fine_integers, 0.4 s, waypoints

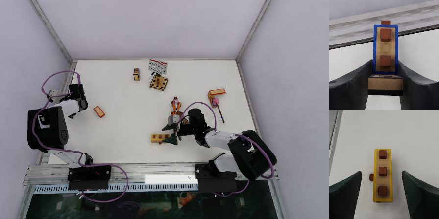R 165 -54 85, 0 96 -26, 100 0 -1, 59. L 323 479 59, 18 85 -50, 98 -21 -1, 31. Camera -154 -36 928, 48 -3 -88, -2 -100 2
16540,-5377,8456,-14077,-13931,-10611,5861,32327,47856,5927,-17805,-14285,-10203,3131

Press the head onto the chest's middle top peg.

16723,-3429,5244,-14086,-13948,-10716,5778,32322,47846,5924,-17811,-14284,-10205,0
